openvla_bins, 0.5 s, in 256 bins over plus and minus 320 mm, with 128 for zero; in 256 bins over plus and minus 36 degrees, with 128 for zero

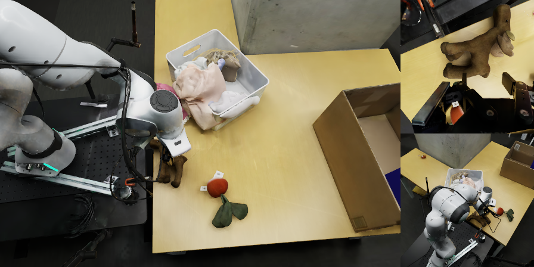R -97 71 951, -1 45 89, 29 -86 43, 65. Camera 1017, 1 -45 -89

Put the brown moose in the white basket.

124 139 153 129 126 124 186
